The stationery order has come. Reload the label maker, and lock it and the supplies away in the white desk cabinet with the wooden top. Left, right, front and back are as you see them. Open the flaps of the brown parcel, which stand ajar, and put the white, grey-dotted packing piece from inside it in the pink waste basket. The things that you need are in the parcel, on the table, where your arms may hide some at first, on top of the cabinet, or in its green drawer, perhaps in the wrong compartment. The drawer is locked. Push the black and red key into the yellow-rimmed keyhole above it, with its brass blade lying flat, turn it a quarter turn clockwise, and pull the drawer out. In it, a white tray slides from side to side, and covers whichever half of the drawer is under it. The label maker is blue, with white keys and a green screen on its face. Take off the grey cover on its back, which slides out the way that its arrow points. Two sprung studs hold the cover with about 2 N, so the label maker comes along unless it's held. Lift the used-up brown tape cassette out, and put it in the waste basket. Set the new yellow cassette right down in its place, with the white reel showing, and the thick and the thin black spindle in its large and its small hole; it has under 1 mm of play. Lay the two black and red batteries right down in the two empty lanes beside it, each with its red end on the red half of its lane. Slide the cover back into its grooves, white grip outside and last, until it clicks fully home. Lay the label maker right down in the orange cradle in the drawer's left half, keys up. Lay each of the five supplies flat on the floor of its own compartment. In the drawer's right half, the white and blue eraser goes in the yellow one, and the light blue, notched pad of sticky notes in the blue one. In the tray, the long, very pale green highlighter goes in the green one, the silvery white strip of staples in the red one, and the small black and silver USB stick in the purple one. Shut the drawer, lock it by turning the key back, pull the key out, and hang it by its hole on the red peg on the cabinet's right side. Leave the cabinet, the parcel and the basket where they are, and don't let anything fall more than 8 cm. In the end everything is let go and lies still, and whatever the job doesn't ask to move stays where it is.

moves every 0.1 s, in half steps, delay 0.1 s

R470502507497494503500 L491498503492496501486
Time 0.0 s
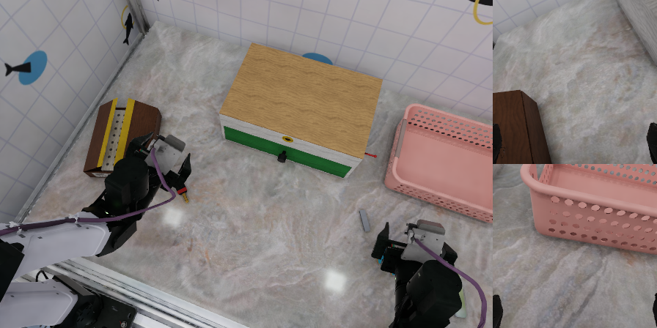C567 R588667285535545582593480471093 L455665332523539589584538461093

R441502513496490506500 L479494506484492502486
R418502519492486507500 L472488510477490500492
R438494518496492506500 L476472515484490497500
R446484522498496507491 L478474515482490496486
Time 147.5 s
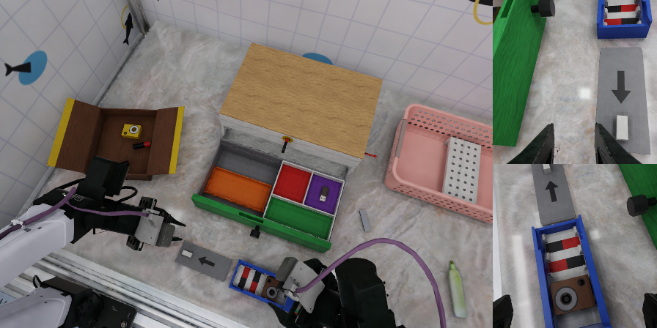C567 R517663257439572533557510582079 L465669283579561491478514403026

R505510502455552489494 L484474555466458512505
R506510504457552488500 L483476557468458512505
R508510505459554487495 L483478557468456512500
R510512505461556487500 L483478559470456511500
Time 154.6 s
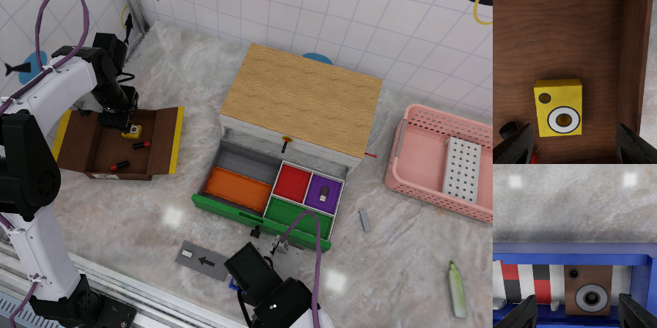C567 R513677257502599516593504464050 L425677354493599508511493599052

R505518496 L500526489492500501500
R505518496497500497500 L500520489494500500500
R504518494496498495500 L500520489492500501500
R506522494494498496500 L502524487492500501500
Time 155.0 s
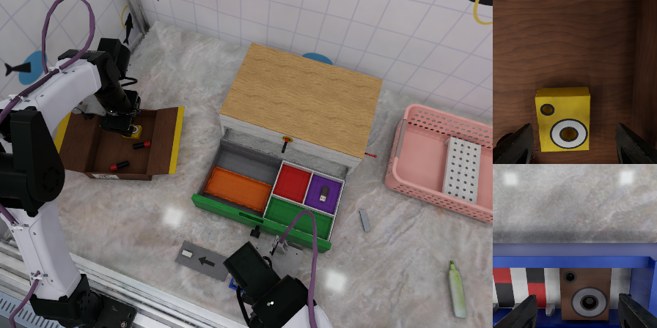C567 R513679256504599514593502464050 L424681353493600505511496599052

R505520496496500495500 L501524485490500502500
R505522496 L502516487494500500500
R505524496497498497500 L500510489
R506520498 L500506489
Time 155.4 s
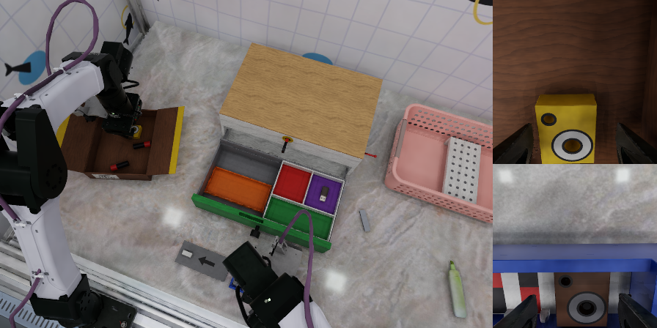C567 R514680256505599513593500464050 L424683353493600503511498599052

R506518498 L502506489
R505516496 L502506489
R505514496 L502508489
R507514495 L502506489
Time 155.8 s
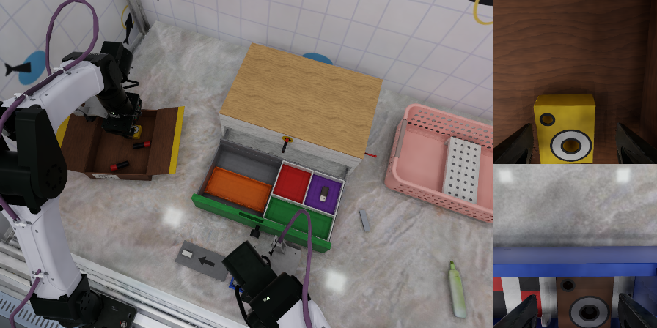C567 R513681256505599513593500464050 L424683353493600503511497599052

R507514495 L500506489
R506512494 L500506489
R506512494 L500506489
R508508493 L500506489
R506506494 L500506489
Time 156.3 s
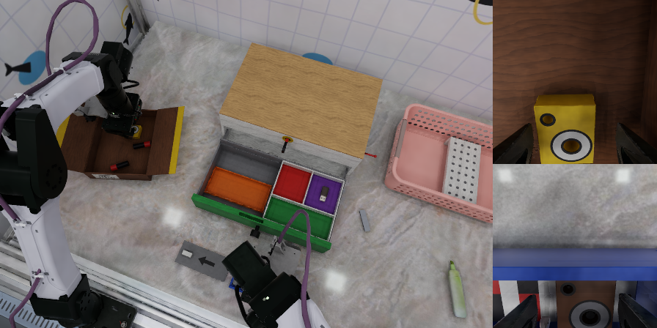C567 R514682256505599513594500465050 L424683353493600503511498599052

R503502497 L501504491
L502502493
L501500496
hold
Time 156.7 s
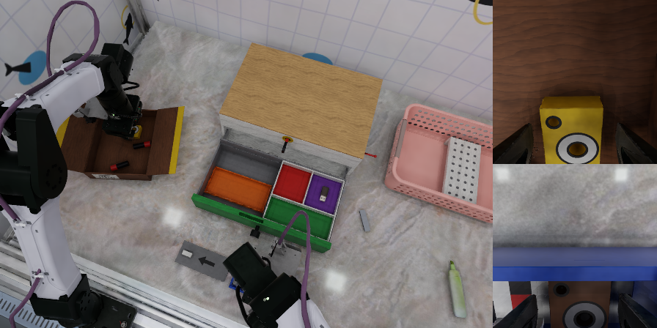C567 R514683256506599512594499465050 L424684352493600502511499599052

R500500500500500500472 L501500497498500501469
R500500500500500500472 L501500497498500501469
R500500500500500500485 L501500497498500501483
R500500500500500500490 L500500500498500501489
